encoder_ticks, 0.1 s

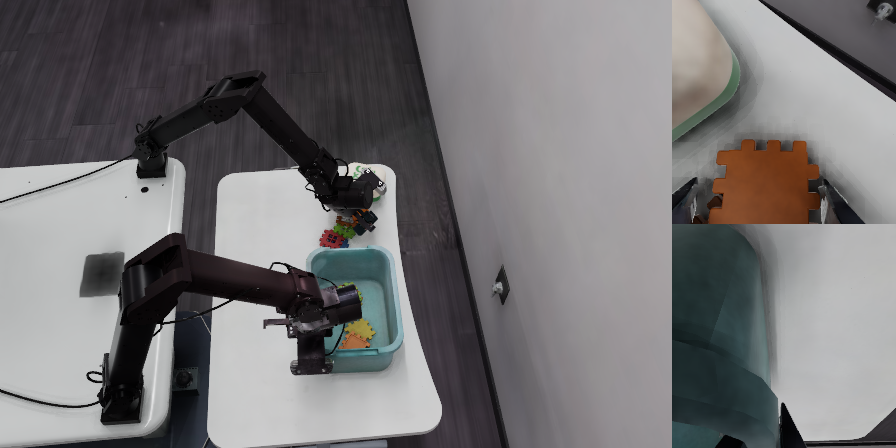R joints 11 110 74 -47 -22 104, 352 -173 109, 1 39 -92, -100 5 1, 14. L joints -23 138 94 -24 -29 -50, 496 170 14, 44 31 -84, 53 -85 -4, 67. Camera 346 -768 1184, 6 62 -79, 100 -9 0
2172,3301,2889,1509,1797,3227,14,1783,3623,3117,1770,1718,1481,67

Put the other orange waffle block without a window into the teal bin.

2172,3303,2888,1509,1803,3229,10,1786,3623,3119,1776,1731,1486,46
